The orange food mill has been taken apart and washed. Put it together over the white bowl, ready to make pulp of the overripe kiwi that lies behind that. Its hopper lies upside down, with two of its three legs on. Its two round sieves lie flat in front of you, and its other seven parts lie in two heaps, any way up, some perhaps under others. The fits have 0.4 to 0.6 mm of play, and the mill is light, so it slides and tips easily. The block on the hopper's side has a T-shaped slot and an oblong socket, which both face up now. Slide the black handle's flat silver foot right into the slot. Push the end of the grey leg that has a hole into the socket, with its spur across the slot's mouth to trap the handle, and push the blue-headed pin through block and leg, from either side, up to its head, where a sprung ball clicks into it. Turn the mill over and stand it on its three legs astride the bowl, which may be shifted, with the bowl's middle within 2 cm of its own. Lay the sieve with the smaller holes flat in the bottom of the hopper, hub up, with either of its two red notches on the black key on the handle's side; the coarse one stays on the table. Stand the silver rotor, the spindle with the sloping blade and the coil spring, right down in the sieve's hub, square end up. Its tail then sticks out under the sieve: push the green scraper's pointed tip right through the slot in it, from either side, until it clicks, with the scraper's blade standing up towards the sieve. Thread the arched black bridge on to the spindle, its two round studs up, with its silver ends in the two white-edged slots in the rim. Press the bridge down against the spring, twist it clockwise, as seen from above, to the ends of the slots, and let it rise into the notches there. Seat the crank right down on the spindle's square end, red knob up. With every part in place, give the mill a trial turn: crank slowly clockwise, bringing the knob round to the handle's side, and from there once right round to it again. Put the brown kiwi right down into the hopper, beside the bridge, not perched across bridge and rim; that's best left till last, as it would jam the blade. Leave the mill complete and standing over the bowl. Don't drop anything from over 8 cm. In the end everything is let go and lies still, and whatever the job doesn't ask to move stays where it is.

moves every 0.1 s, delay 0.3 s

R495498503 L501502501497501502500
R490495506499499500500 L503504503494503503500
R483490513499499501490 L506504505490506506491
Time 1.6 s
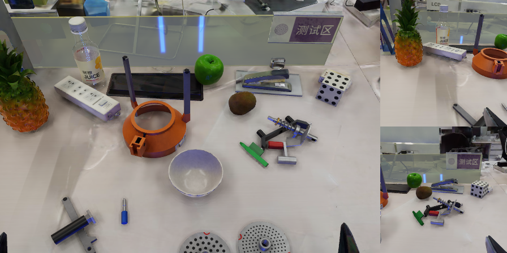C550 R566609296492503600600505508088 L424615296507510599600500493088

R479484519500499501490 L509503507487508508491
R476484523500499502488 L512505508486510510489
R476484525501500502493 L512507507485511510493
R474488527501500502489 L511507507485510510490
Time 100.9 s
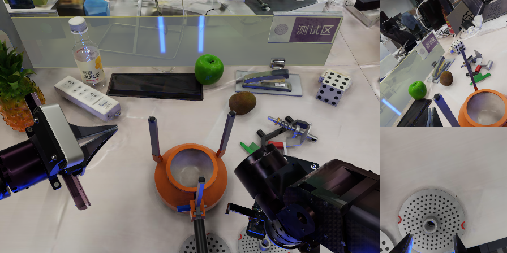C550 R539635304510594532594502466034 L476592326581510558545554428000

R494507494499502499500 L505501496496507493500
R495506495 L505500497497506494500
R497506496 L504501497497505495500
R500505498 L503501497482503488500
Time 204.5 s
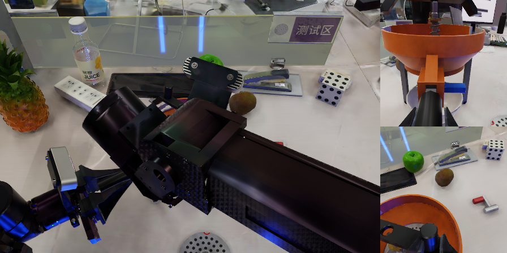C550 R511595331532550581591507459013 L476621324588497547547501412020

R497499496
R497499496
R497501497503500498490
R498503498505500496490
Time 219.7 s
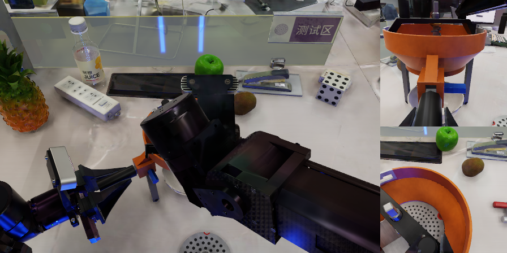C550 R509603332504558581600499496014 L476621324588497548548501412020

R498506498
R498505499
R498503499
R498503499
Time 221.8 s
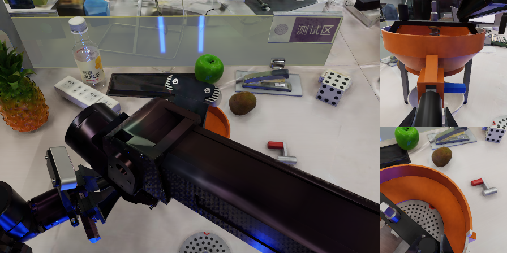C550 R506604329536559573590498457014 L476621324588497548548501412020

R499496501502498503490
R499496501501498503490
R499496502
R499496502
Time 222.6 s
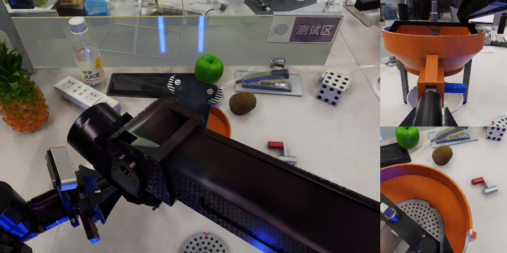C550 R507604329534559573591499458014 L476621324588497547548501412020

R505496501
R505497501502501498500
R505497502502502498500
R504497502
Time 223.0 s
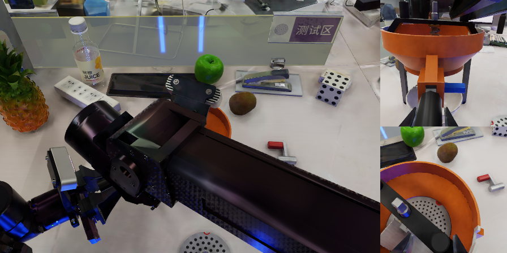C550 R505604329531561573591502459033 L476621324588497547547501412020

R503493502
R502489502
R502491502
R502495502
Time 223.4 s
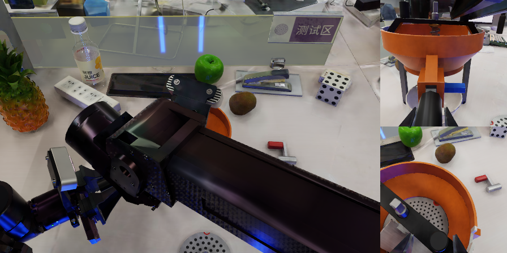C550 R505603329532561573591501459033 L476621324588497547547501412020

R502497502
R501497502
R501497502
R501497502
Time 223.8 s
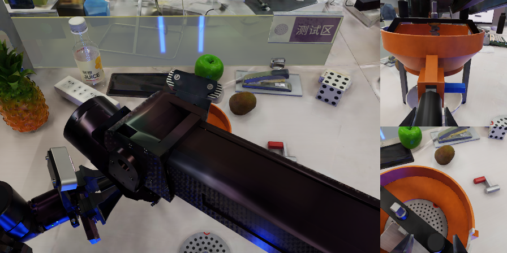C550 R506602329533561572591501458033 L476621324588497547547501412020

R501497502
R501497501
R501498501
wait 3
R498494497
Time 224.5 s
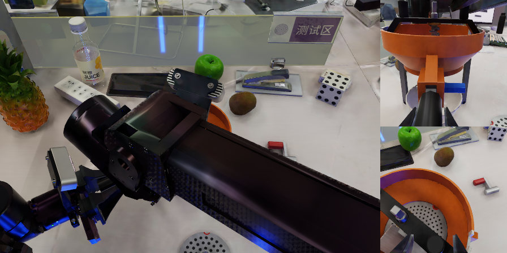C550 R506601329533560573591501458033 L476621324588497547547501412020

R496489493
R494480488499498498500
R494475485498497497500
R498484489493489485500
R501496494489481474500
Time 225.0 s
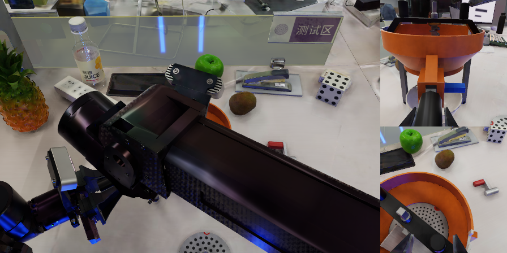C550 R505598328533559573591502458033 L476621324588497547547501412020

R501503498483472463500
R500502499481467458500
R500501499480465455500
R499501499480464455500
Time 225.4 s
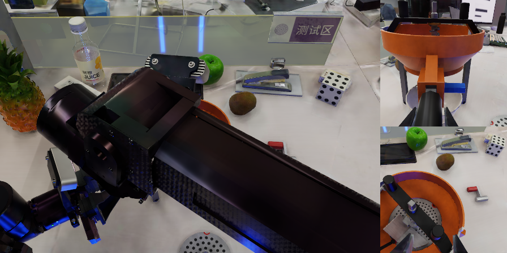C550 R504592325533559573594481473033 L476621324588497547547501412020

R514499498483472465500
R528495498486480475500
R524493499492489488500
R524497502493492494500
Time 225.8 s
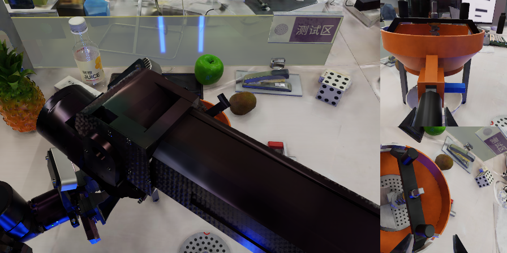C550 R505592325534560573573435520033 L476621324588497547547501412020

R527504502492492495500
R535504505491492495500
R522500503494494498500
R520503503493494499500
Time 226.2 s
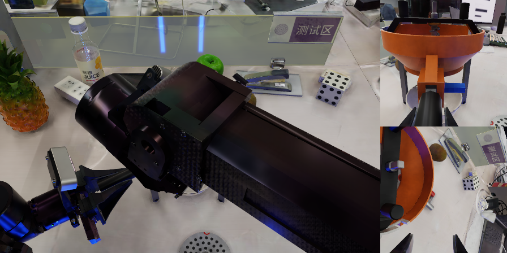C550 R515591325535561571556426537033 L476621324588497547547501412020

R526507504492494499500
R535507507492495498500
R521503504495495499500
R518506504493494499506
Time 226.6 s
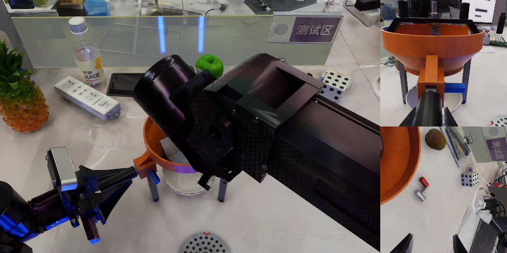C550 R527592327534566567551427546033 L476621324588497547547501412020

R524509506491493499506
R534510508490494498500
R520506505494494499500
R517509506493493499500
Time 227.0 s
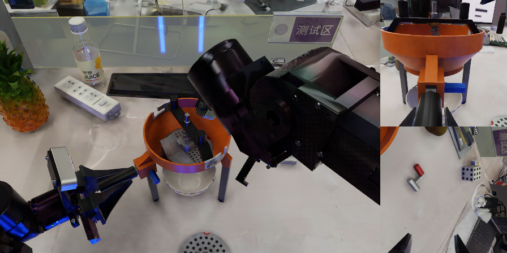C550 R538594329534570563547429553037 L476621324588497547547501412020

R521514508491492499500
R530517510489493498500
R516511506492494499500
R512515508491492499500
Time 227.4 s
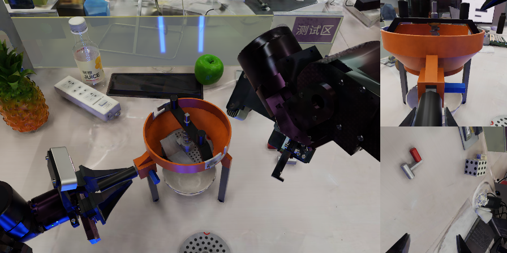C550 R549597332534575558542433562038 L476621324588497547547501412020

R514522512488491498500
R518523513488492497500
R510527514487491497500
R504531516486490497500
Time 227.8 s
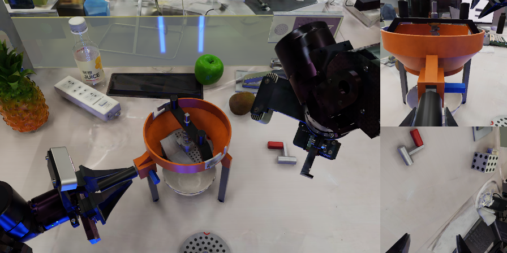C550 R559602335534580550536440571038 L476621324588497547547501412020

R502530513487491498500
R495530511487491498500
R488531512488491498500
R485535511487491498500
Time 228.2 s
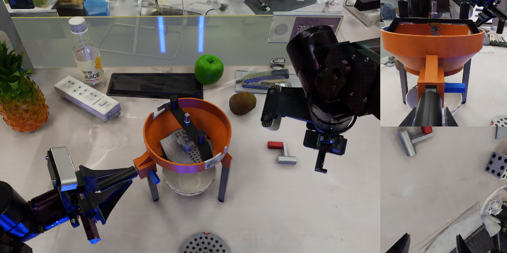C550 R565613341535585540527450583038 L476621324588497547547501412020

R482532509488493499500
R482525507491494500500
R483521504493495500500
R485517503494496500500
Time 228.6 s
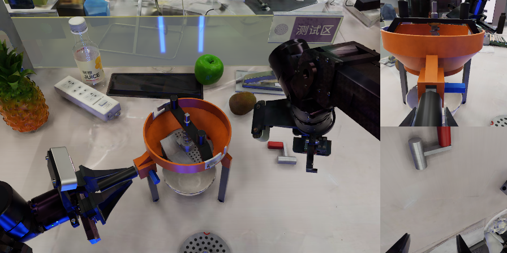C550 R562624346537588530517462591038 L476621324588497547547501412020

R487514502494497500500
R490511501495497500500
R492509500496497501500
R492507499497498501500
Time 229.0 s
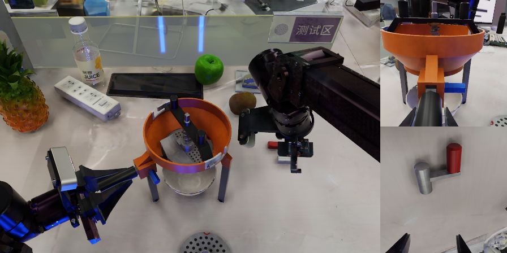C550 R558632349537589525513469594038 L476621324588497547547501412020

R491507499497498501500
R490508499497498501500
R491508499497498501500
R493505499497498501500
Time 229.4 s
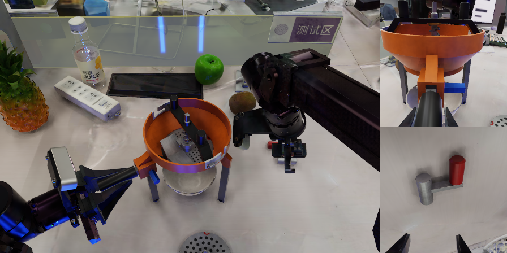C550 R556634350538590523511471595038 L476621324588497547547501412020

R495503498
R496502497
R496502497
R496502497
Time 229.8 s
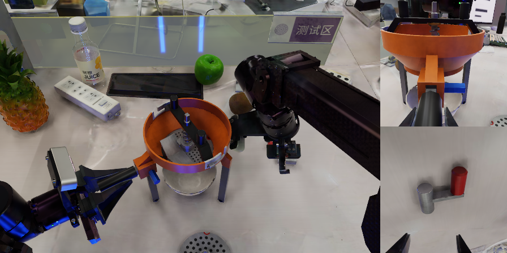C550 R554636351538590522509473596038 L476621324588497547547501412020

R496502497
R497502498
R498501499
hold
hold
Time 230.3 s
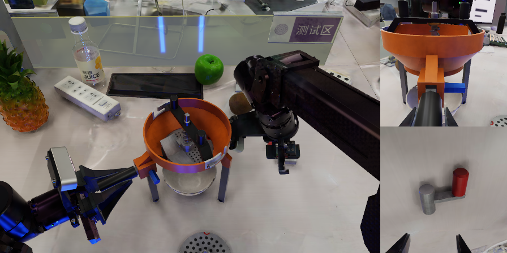C550 R554636350538590521509474596038 L476621324588497547547501412020

hold
hold
R502505501498501500500
R504511502496501500500
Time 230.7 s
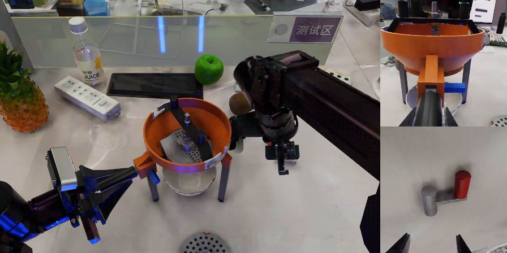C550 R553637350537591520509475596038 L476621324588497547547501412020

R507521502493501500500
R508528502491501501500
R506527501492501501500
R504522500495501500500
R503515500
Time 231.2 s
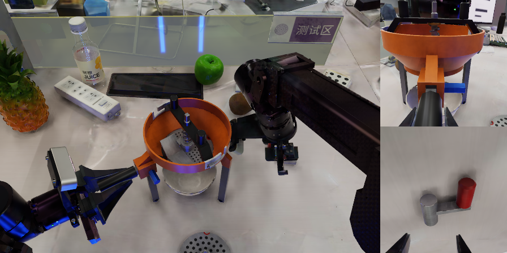C550 R554642351537592515510480598038 L476621324588497547547501412020

R503512502
R503508502
R502506501
R502506499499500500461
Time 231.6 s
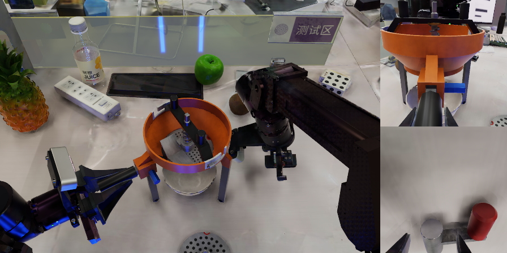C550 R556650351537593509511486598038 L476621324588497547547501412020

R502506498498500500461
R502506496497500501475
R502505496498500501483
R501505496498500501483
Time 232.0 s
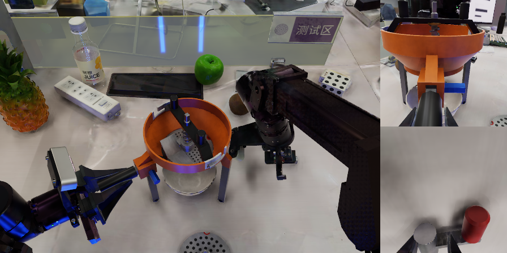C550 R556650353537592511510484598021 L476621324588497547547501412020

R501505496498501501483
R501505496
R501505496
R501504496
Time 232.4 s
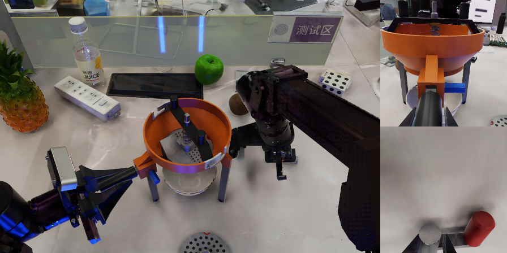C550 R556650353537592512510484598017 L476621324588497547547501412020

R501502496
R501492496
R501481495
R508471495501503503490
R515466496504505506490
R520465495508508511490
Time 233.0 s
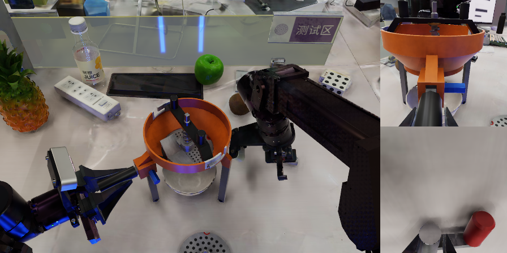C550 R556649351536593509510486599017 L476621324588497547547501412020

R522469494510510514490
R515471495511511516490
R509471497512511517490
R503471497512512517490
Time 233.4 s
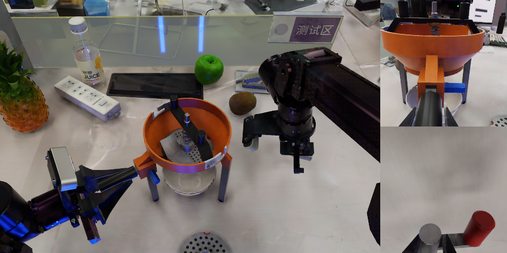C550 R562639348528596510519485597017 L476621324588497547547501412020

R501471497512512517490
R496471497512512517490
R493471498512512518490
R488470499512512518490
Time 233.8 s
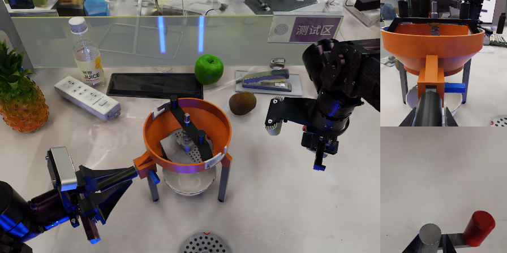C550 R566630346510598519536479591017 L476621324588497547547501412020

R486470499512512518490
R480470499512512518490
R476469499512512518490
R470469499512512518490
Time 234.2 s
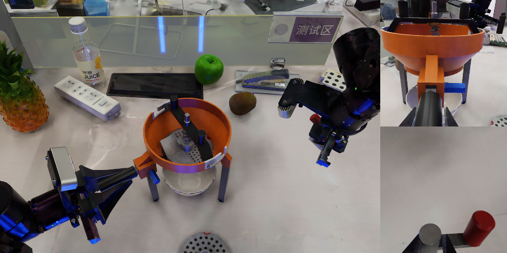C550 R563621343493595530553478582017 L476621324588497547547501412020

R467468500512512519490
R463468501512513519490
R461467501512513519490
R460469502511511518490
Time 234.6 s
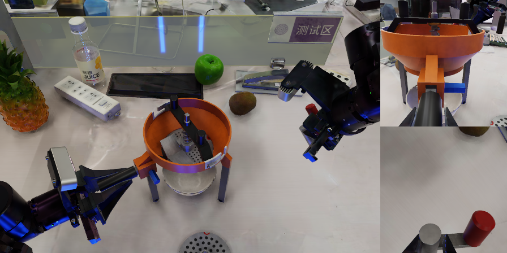C550 R554612341480588543568481570017 L476621324588497547547501412020

R464471503510511516490
R470475503509510513490
R470475503509510512490
R468474503509510513490
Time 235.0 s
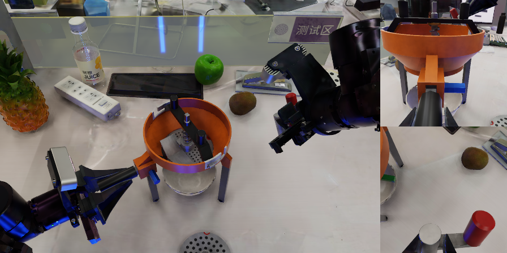C550 R540603340470577556580489559017 L476621324588497547547501412020

R465473503509510513490
R465473503509509513490
R465474503509509513490
R467474503509509513490
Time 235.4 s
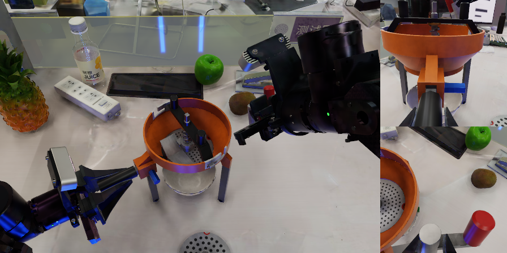C550 R528597339466569564587496550017 L476621324588497547547501412020

R477479504507507510490
R480483505506507508490
R481484505506506507490
R480483504507505507490
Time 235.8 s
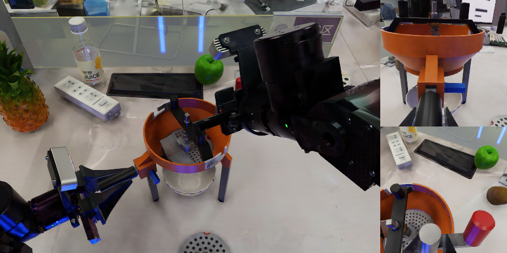C550 R514592339463560572590504543017 L476621324588497547547501412020

R484483505506505507490
R488483505505505506490
R489484504505504505490
R491486504505503505490
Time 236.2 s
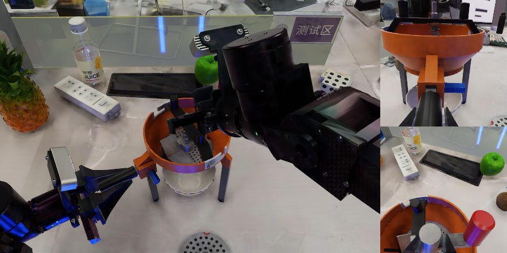C550 R507590339464555575592508539017 L476621324588497547547501412020

R494487504505502504490
R495489504504502504490
R494492504504503504490
R492493504504503504490
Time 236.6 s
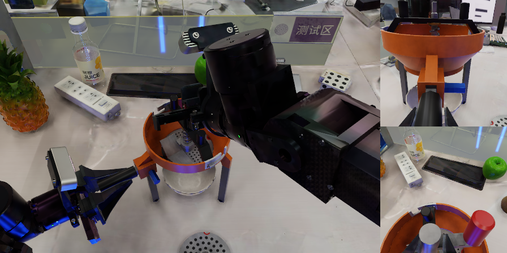C550 R504589339464553577593509536017 L476621324588497547547501412020

R494492504504502504490
R497492503504502503490
R499492503503502503490
R499491503503502503490
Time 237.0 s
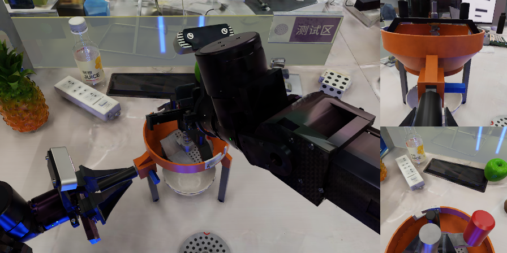C550 R501589339464552578593510535017 L476621324588497547547501412020

R500491503503501503490
R499491503503501503490
R500493502502501502490
R501495501
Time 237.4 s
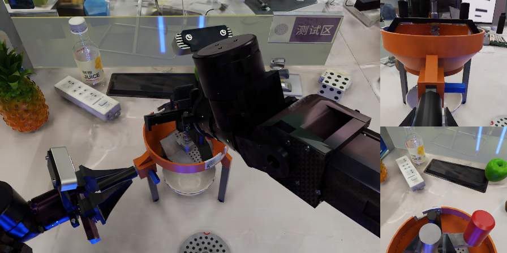C550 R501589339465551578593511535017 L476621324588497547547501412020

R500496501
R500496501
R500496500
R500498500
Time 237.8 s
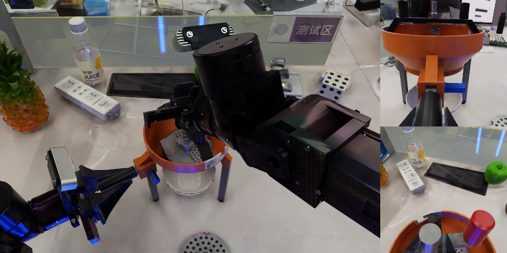C550 R501588340464549579593512534017 L476621324588497547547501412020

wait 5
R502502499502498497490
R504504499504497495490
R505507499504496493490
R505508500504496492490
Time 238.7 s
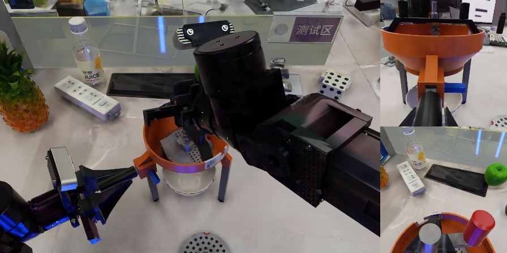C550 R501587340464548580593512534017 L476621324588497547547501412020

R503507500502497495490
R501507500501498497490
R501505500
R500504500
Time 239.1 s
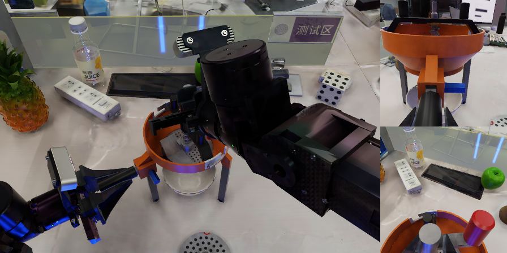C550 R502588340464547581592504538017 L476621324588497547547501412020

R500503500
R500503500
R500503499
R500503499
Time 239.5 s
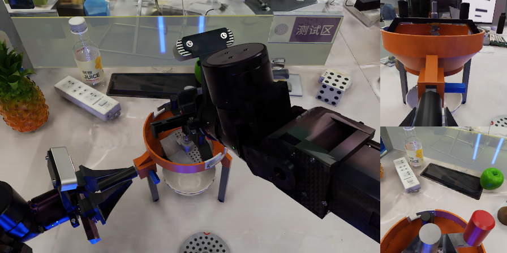C550 R503589340465547581592503539017 L476621324588497547547501412020

R500502500
hold
hold
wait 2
R497502500499501498490
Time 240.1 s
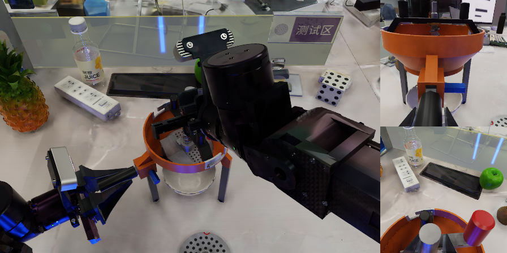C550 R503590340465547581592502539017 L476621324588497547547501412020

R495503500498501497490
R496505500498501497490
R499508500
R500506500
R500505500
R499503500
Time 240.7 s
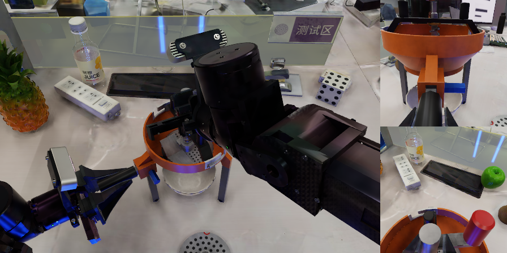C550 R502590340465549580592501539017 L476621324588497547547501412020

R499502499
R499503498
R499503497
R499503496
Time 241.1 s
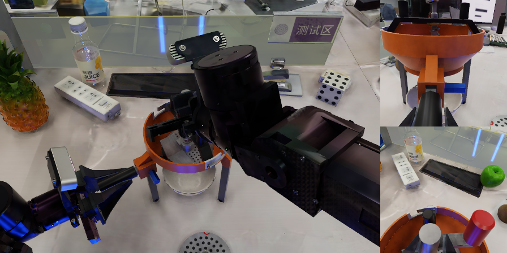C550 R502591339466549580592500539017 L476621324588497547547501412020

R499503495
R499503495
R499504495
R498504495
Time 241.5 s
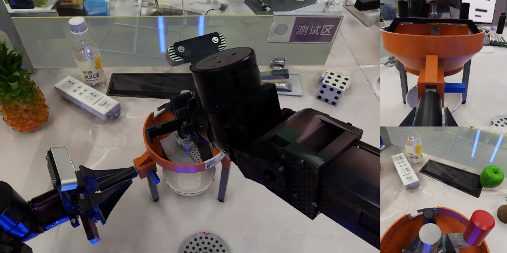C550 R501591339466549581592500539017 L476621324588497547547501412020

R498502496
R499502497
R499502497
R499502498
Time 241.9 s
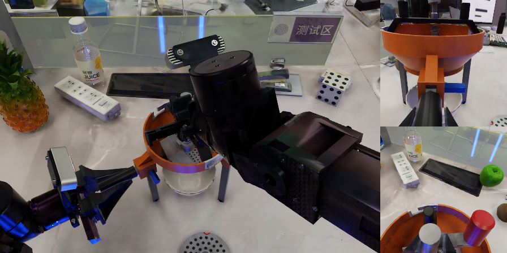C550 R501591338467549581592499538017 L476621324588497547547501412020

R499502498
R499502498
R499502498
R499502498
R499502498
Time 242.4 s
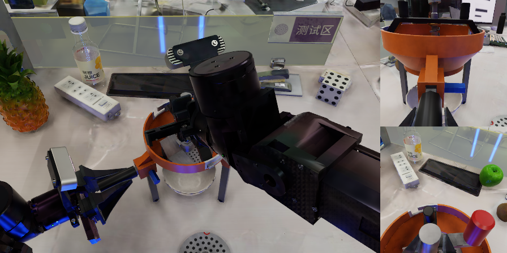C550 R501591338467549581593499538017 L476621324588497547547501412020

R499502499
R499502499
R499502499
R499502499
R499502499
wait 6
R500502498502499500490
R501502497505499500490
R500503497508499499490
R500504498510499497490
R500505500511499496490
